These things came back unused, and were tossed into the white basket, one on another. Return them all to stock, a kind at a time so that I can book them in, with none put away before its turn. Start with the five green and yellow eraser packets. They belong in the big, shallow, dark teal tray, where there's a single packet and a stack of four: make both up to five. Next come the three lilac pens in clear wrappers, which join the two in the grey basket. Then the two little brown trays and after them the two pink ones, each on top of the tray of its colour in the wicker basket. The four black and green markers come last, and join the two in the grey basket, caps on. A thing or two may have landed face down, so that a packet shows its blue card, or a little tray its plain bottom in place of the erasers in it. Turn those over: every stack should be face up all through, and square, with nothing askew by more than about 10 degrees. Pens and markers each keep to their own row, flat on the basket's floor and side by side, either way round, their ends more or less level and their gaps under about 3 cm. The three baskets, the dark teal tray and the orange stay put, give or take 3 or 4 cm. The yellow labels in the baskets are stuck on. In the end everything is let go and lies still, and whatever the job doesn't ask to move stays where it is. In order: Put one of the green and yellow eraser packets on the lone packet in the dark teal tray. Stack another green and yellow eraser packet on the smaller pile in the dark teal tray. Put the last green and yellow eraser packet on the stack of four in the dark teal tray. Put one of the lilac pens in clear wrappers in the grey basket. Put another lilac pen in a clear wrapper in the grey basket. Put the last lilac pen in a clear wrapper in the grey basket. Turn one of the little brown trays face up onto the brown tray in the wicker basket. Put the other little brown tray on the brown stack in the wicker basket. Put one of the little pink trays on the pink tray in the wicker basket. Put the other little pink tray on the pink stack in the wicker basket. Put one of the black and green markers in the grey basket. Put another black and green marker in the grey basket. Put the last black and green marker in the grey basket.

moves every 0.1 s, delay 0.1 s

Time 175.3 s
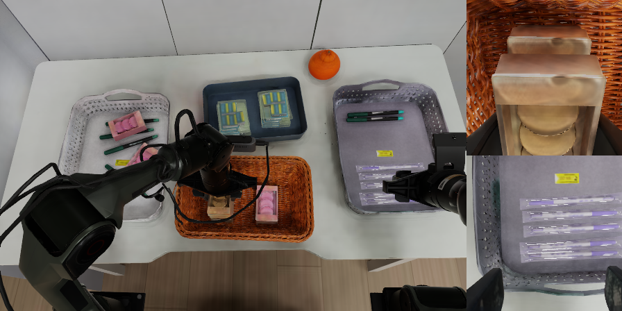C566 R576669310500589546600502496064 L481696313498600492600501494051

L499510499
L499508499
L499507499
L499506499
L499505499
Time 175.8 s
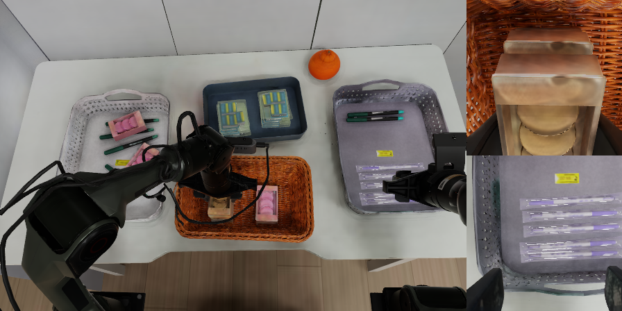C566 R576669310500589546600502496064 L481698313498600492600501494051

L499503500
hold
hold
L500501500500499500515
L500501500500499500515
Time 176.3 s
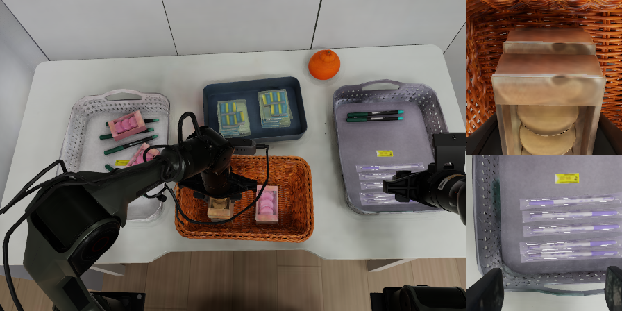C566 R576669310500589546600502496064 L481699313498600492600501493053

L500501500500499500510
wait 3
L500496499
L500493499
L499485499
L499477501501500499500
L494467504503503496500
